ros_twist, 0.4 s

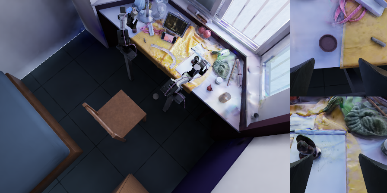R 320 -356 154, 97 -5 -24, -6 -100 -1, 86. L 199 437 133, 66 -10 -74, -6 -99 9, 81. Camera -580 -503 1650, 21 20 -96, 70 -71 0

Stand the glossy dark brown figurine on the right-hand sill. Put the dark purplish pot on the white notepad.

right_twist: {linear: {x: 0.051, y: 0.117, z: -0.045}, angular: {x: 0.01, y: -0.05, z: 0.34}}
right_gripper: {position: 0.087}
left_twist: {linear: {x: -0.036, y: 0.027, z: -0.087}, angular: {x: 0.06, y: -0.23, z: 0.09}}
left_gripper: {position: 0.080}
